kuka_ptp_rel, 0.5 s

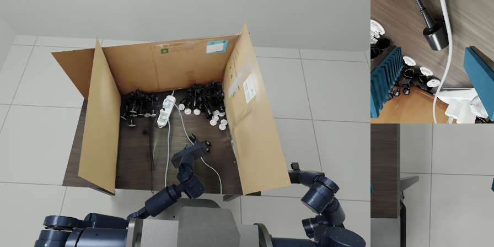R joints 121 -67 60 134 34 -127 -131, 311 -421 164, 32 2 -95, 4 -100 -1, 92. L joints -84 -128 150 -82 53 81 98, 446 15 95, 65 -11 -76, -34 84 -42, 47. Camera 76 50 1221, 40 0 -92, 5 -100 2

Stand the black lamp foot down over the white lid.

L: PTP_REL {A1 -7.20, A2 1.26, A3 2.04, A4 4.58, A5 -9.77, A6 0.52, A7 -10.00}
L: GRIP(44.9)
